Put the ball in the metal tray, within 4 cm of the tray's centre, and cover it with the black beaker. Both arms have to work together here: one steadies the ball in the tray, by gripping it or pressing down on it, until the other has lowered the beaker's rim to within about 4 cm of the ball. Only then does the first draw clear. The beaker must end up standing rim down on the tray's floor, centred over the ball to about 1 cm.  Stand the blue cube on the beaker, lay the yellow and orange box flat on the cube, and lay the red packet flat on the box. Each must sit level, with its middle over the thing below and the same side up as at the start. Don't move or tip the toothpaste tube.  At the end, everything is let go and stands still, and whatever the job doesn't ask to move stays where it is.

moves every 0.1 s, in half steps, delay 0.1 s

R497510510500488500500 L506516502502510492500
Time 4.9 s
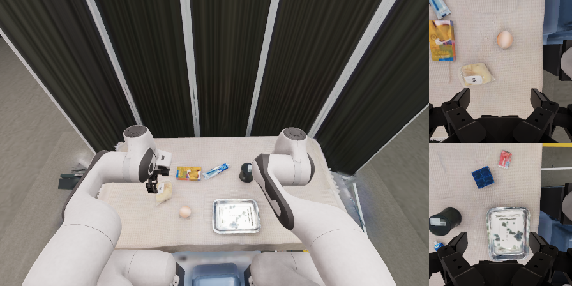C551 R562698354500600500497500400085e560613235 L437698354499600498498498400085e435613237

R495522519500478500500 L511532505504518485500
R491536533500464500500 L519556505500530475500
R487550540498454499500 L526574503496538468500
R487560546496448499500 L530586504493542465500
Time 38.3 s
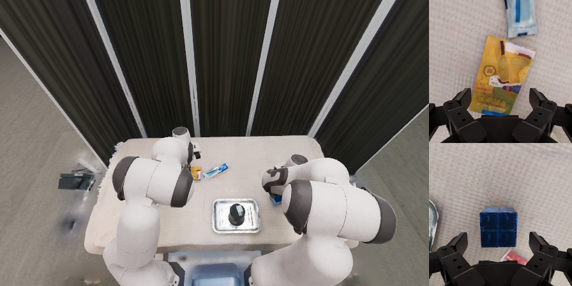C551 R589754367500600500594500534085e567607292 L459756409500600500527500404072e459621316

L502502501500500500478
L502502501500500500487
hold
hold
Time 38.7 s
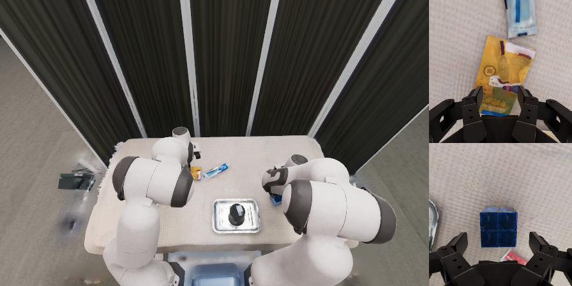C551 R589754367500600500594500534085e567607292 L459756409500600500527500404050e459622317

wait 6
L499518502
L499536502
R502520501 L499552502
R502538501 L498560501
R501538502 L497544503
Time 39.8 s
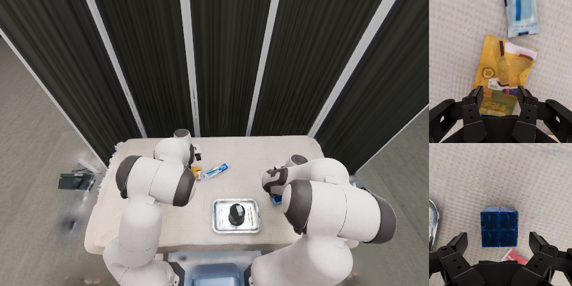C551 R588755366499600500595501533085e566608293 L459761409498600500527500404049e460624318

R505548505 L496530505
R506550508 L500516508
R506550508501494498500 L504508509
R508542508501494498500 L504504509
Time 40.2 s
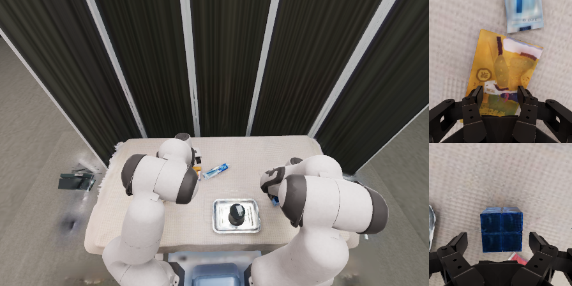C551 R588761365499600499595501532085e566609297 L458765408498600499527500404049e462626321

R509536511501494498500 L504504509
R513532514503494497500 L504504509
R514530516503494497500 L504506509
R515530514 L504508509
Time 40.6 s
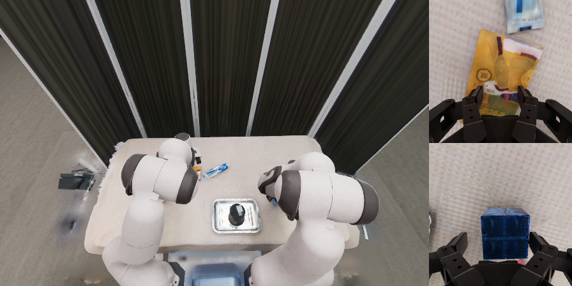C551 R587764365499600499595501532085e565611302 L458766408498600500527500404049e461626321

R515530514 L504508509
R515530514 L504510509
R515524514 L504508509
R515518514 L504508509
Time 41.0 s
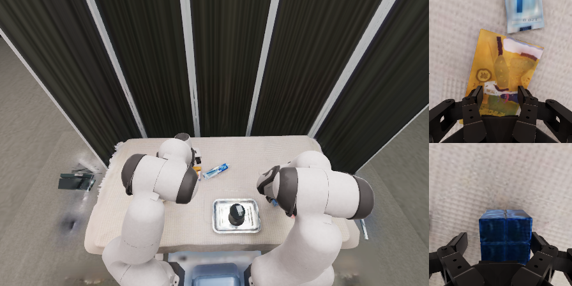C551 R587767365499600499595501533085e565612305 L458766408498600500527500404049e461626321

R513514514 L504508509
R513510514 L504508509
R511510511 L504508509
R508508508 L504506509
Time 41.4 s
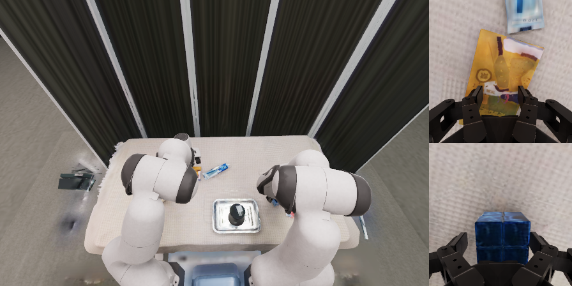C551 R588768366500600500594500534085e565613307 L458766408500600500527500404049e461626321

R503504503 L504506509
L504506509
L502506507
L502506507
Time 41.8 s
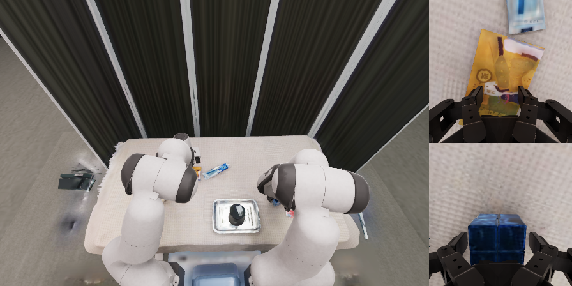C551 R589769367500600500594500535085e565614308 L458766408500600500528500404049e461626322

L502506507
L502506507
L502506507
L502506507
L502506507
L502506507
L502506507
L502506507
R498498499500502500460 L502506507
R498498499500502500460 L502506507
R498498499500502500460 L502506507
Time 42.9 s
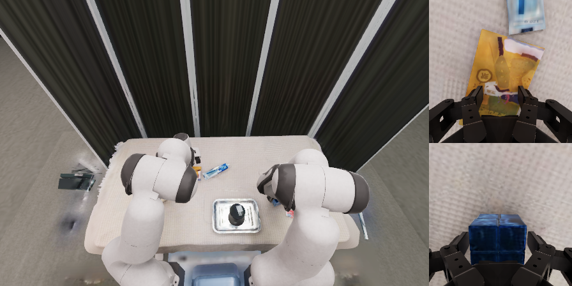C551 R589769367500600500594500535071e565614308 L458766408500600500528500404049e461626322

R498498499500502500460 L502506507
R499498498500502500460 L502506507
R499500498499502502460 L502506507
R499500498499500502460 L502506507
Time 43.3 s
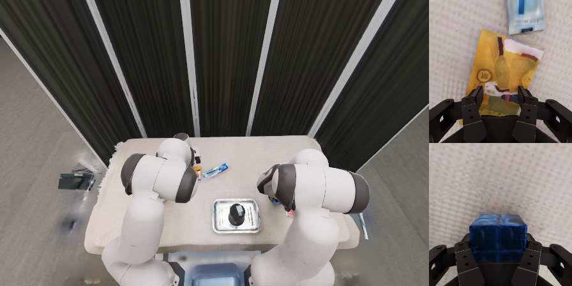C551 R589769367500600500594500534057e565614308 L458766408500600500528500404049e461626322

R499500498499500502460 L502506507
L502506507
L502506507
L503506505
L502506507
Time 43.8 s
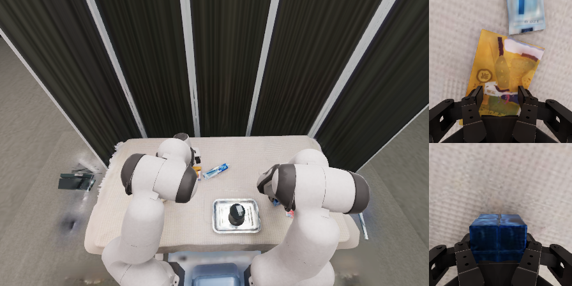C551 R589769367500600500594500534057e565613307 L458766408500600500528500404049e461626322

R499470498 L501506513
R499442498 L499508518
R484420489500490500490 L498508524
R470406481500484500490 L497508528
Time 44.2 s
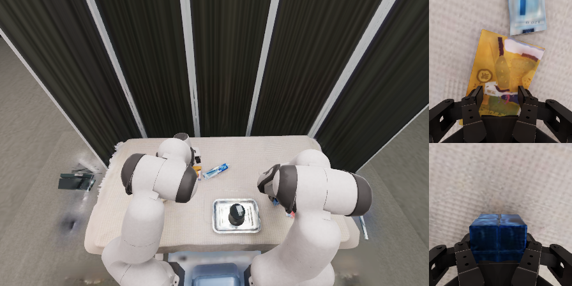C551 R589765367500600500593500536057e565612303 L458766410500600500528500404049e461627322

R459414474500484500490 L495508528
R443424466500478500490 L492508529
R432434459498474499490 L490508528
R429442456499470498490 L490508528
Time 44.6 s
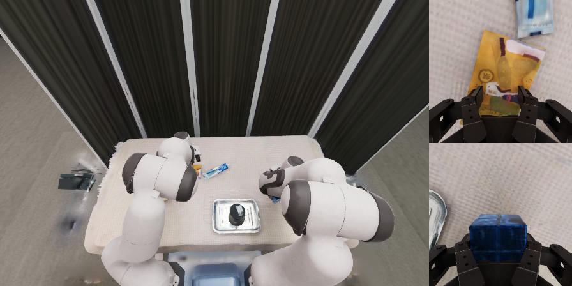C551 R582754365499600500588501547057e566607288 L458766413500600501528501404049e461628324

R423446454499468498490 L488510528
R421446456501466498490 L488508528
R425450457501468498490 L488508528
R423452456501466498490 L488508530
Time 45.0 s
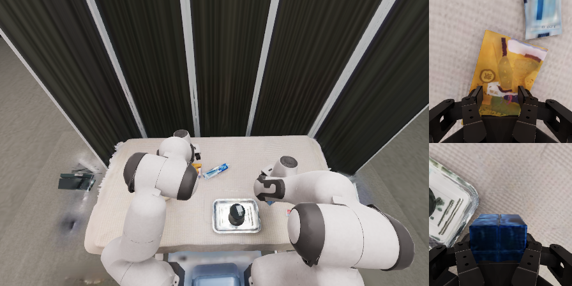C551 R570747359499600500579501561057e566605275 L458766416501600501528501404049e461629325

R423456454501464498490 L488508530
R427460457501464498490 L486510527
R425466455501464498490 L486508527
R421470454501462498490 L486508529
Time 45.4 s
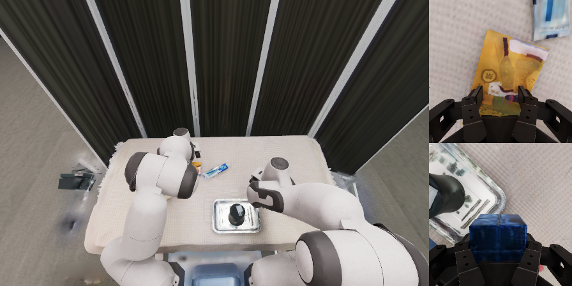C551 R559741353499600500568501573057e567605263 L458766419501600501528501404049e461631327

R425476457501462498490 L486508529
R421480456501462498490 L486508527
R419484455501462498490 L487508525
R420488458501464498490 L486506521
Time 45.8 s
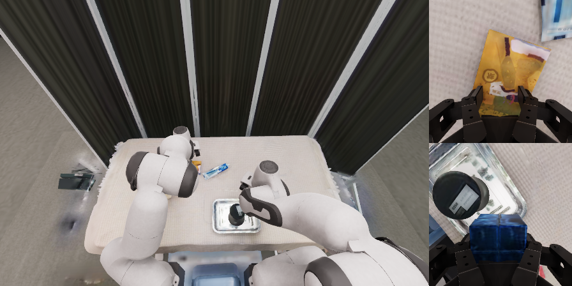C551 R547739347500600500553500585057e569606256 L457766422501600501528500404049e461632328

R418490457500466500490 L487504517
R420490458500466500490 L488502513
R442492470500476500490 L489496509
R465492482500486500490 L490490508
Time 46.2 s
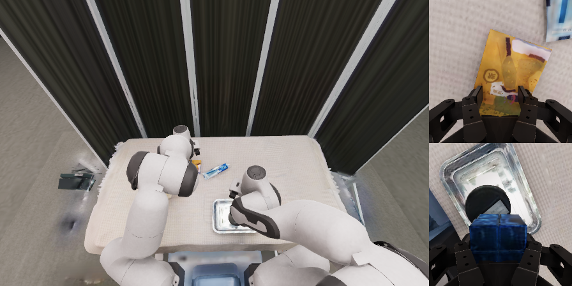C551 R536738342500600500538500592057e571607253 L457766423501600501528500404049e461633329

R486494492499494502490 L478468504
R497496497 L466450501
R499496498 L438450493
R499496498 L417454486
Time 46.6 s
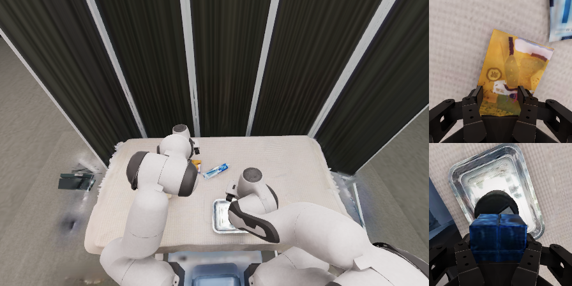C551 R534738341500600501536499593057e572608252 L455764425501600502528502404049e459633329

R498496499 L411460476
R498496499 L417464469493502502500
R496498499 L443468466494502500500
L458468464494502500500
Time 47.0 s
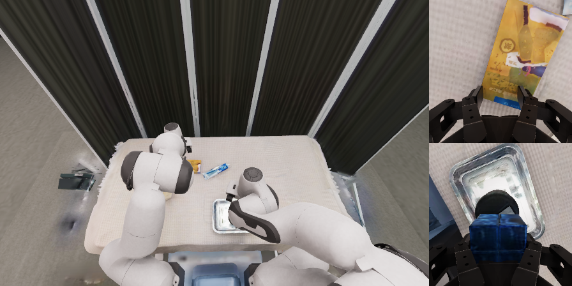C551 R534738341499600500536500593057e573608251 L443763425500600502529502404049e456632330

L466468464494502500500
L468468466494502500500
L468468466496502501500
L469468469
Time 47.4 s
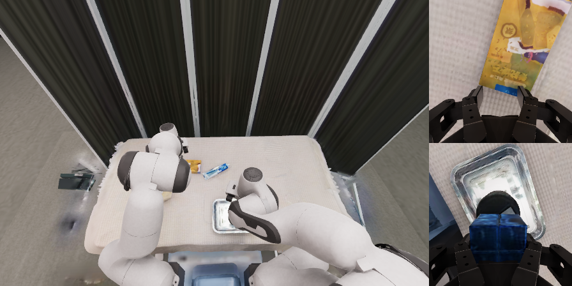C551 R534738340499600500535500594057e573608251 L439763424501600502529502404049e454631330

L472470467
L471470469
L471470469
L477470471
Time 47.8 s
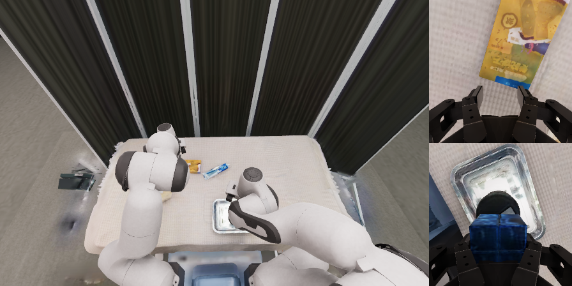C551 R534738340499600500535500594057e573608251 L436763424501600502528501404049e453631330

L483470472
L488470474
L490470475
L492472477
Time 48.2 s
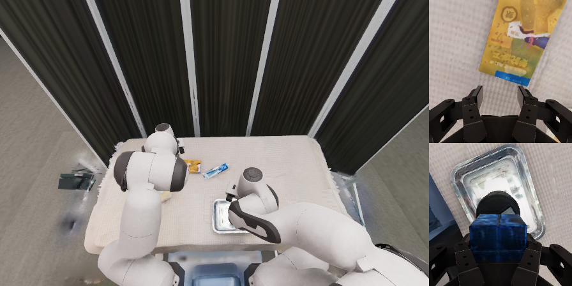C551 R534738340499600500535500594057e573608251 L435762423501600501528501404049e452629329

L495478480
L499486487
L504496493
L504504499
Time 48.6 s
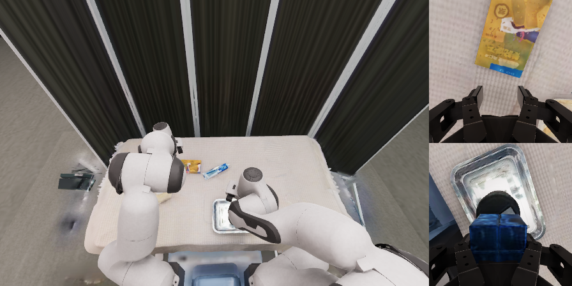C551 R534738340499600500535500594057e573608251 L434758420501600500527500404049e451627326

L503508503
L499508504
L496506507
L496506507
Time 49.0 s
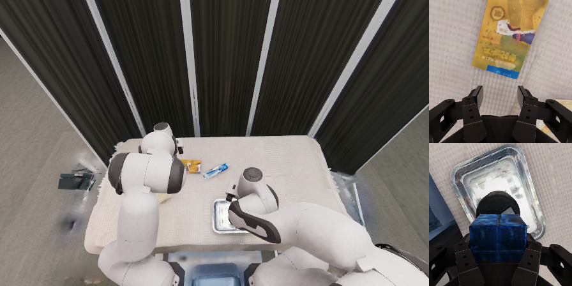C551 R534738340499600500535500594057e573608251 L434758419501600500527500404049e451627326

L496506507
L498506508
L498504508
L500502508
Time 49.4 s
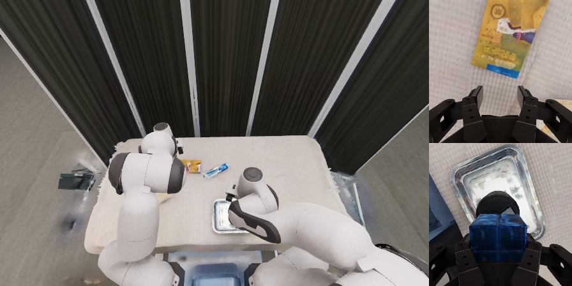C551 R534737340499600500536500593057e573608251 L434759419501600500528499404049e451627326

L499500510
L500500508
L498500506
hold
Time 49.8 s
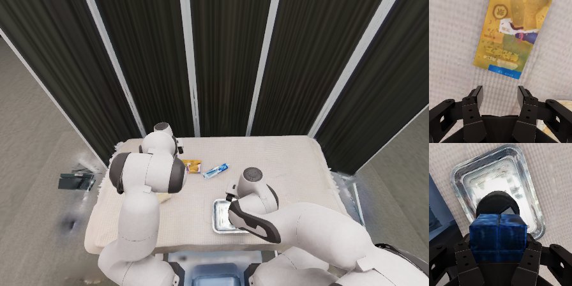C551 R534738340499600500536500593057e573608252 L434759420500600500528500404049e452627326

hold
hold
hold
L500500500500500500536
L500500500500500500536
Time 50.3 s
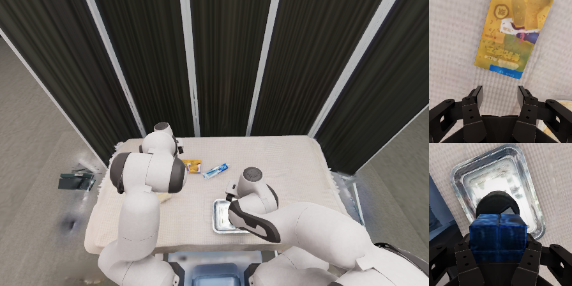C551 R534738341499600500536500593057e573608252 L434759420500600500528500404052e452627327

L501500498500500500533
L501500498500500500524
L501500498500500500514
L501500498500500500505
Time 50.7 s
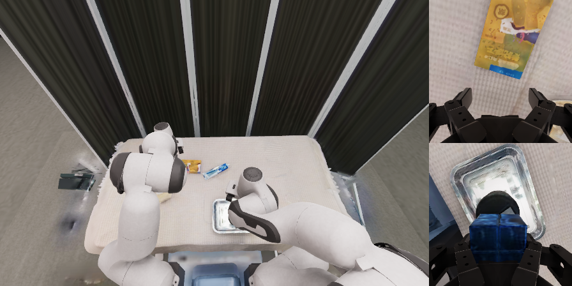C551 R534738341499600500536500593057e573608252 L434759420500600500528500404085e452628327

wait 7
L504520499
L507542498
L511562497500502500500
L515576500
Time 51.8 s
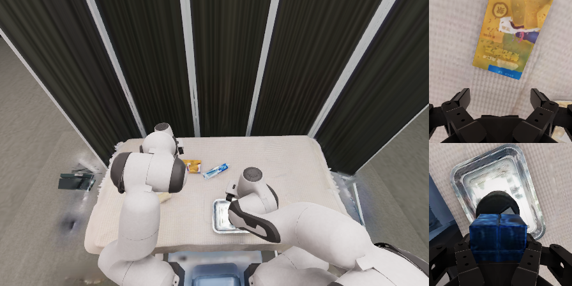C551 R534738341499600500536500593057e573608252 L434762420499600499527499404085e452629328

L515574506
L513568514
L509544527
L508524539
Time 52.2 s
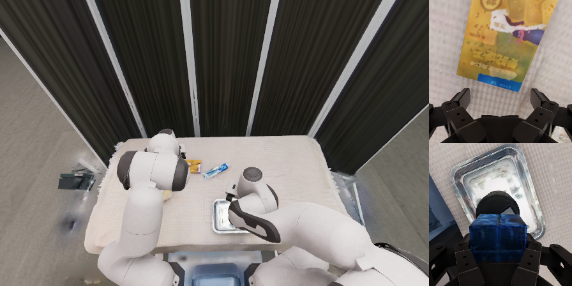C551 R534738341499600500536500593057e573608252 L435772418498600498527499404085e453633332

L509508544504504495500
L511502542504510495500
L516502533502520494500
L517504523500528494500
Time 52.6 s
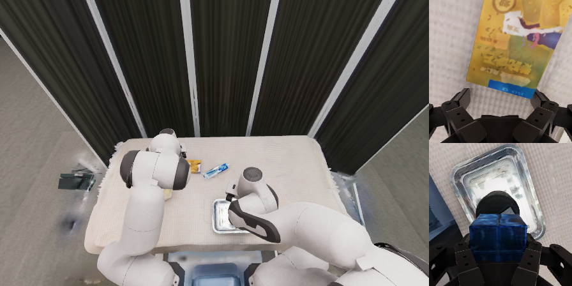C551 R534738341499600500536500593057e573608252 L436773423498600500524500403085e453636334

L518504517499532496500
L517504515499536496500
L517502515499538498500
L517502515499538498500
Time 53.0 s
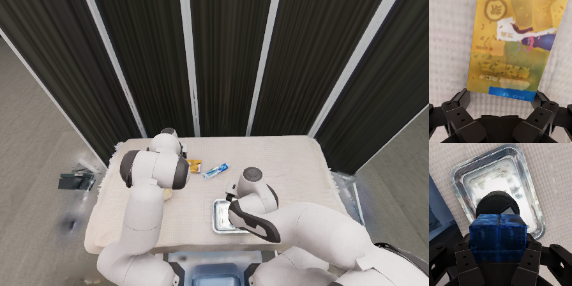C551 R534738341499600500536500593057e573608252 L438773424499600500509500400085e453636335

L519502515499536498500
L521502514499534498500
R491508504 L526502511499526498500
R482516505 L529502508499518498500
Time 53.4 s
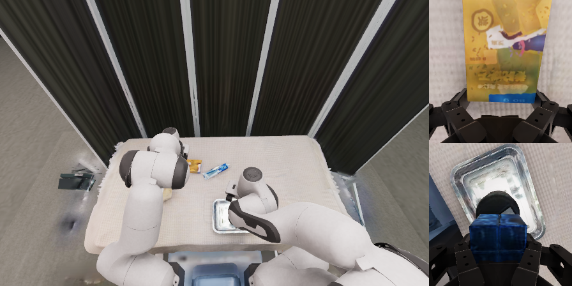C551 R534738340499600500536500593057e572607252 L440773425498600500494500400085e452637335

R473522507 L529502508499512498500
R468526510 L525502507499508498500
R470524511 L519500505499506498500
R477524510 L519500505499506498500
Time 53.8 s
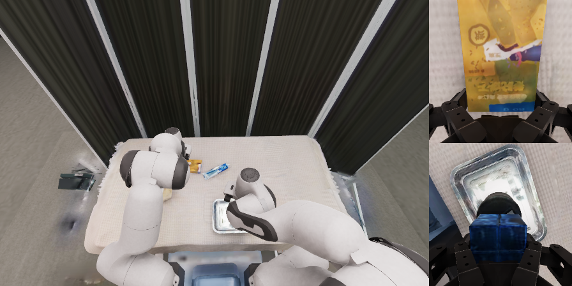C551 R532740341501600500535500594057e571607255 L443773425499600500491500400085e453637335

R481522509 L522500504499506498500
R483522508 L526500505499506498500
R483522508 L528500503
R483522508 L528500503
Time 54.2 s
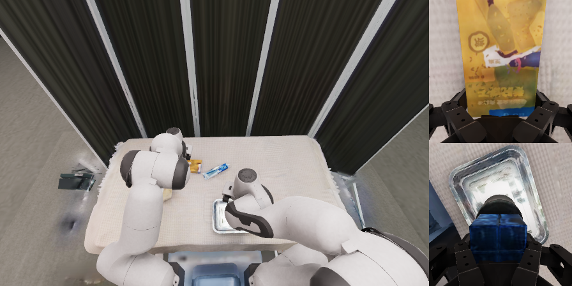C551 R531742341501600499535500594057e569606259 L446773425500600500490500400085e453637335

R486518507 L522500504
R486514507 L515498504
R488510507 L511498505
R488506507 L509498505
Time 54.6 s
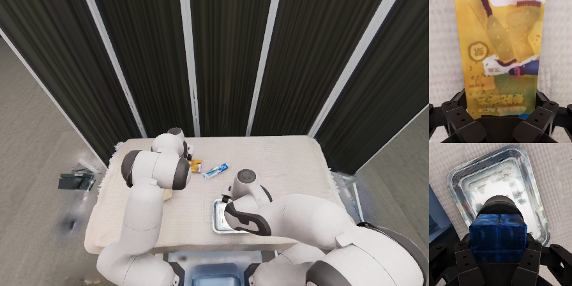C551 R530744341501600499535501594057e568605261 L447773425500600500489500401085e454637335

R488506507 L509498505
R488506505 L509498505
R489506503 L507500504
R494504500 L505500504
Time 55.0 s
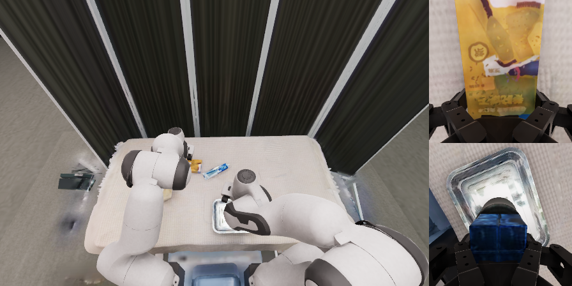C551 R529744342500600500536500593057e568605262 L448773425500600500489500401085e454637335

L503502503
hold
hold
hold
